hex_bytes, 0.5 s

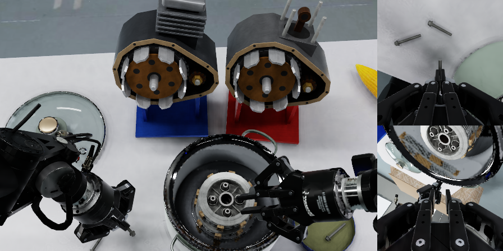R 97 693 218, -76 64 11, 25 45 -86, 20. L -124 812 216, 28 96 -5, 69 -17 70, 5. Camera 902, 0 89 46, 100 0 0

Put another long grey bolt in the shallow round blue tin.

5F46729C08415A99A4C3976391D61959E5DD4FDFFF
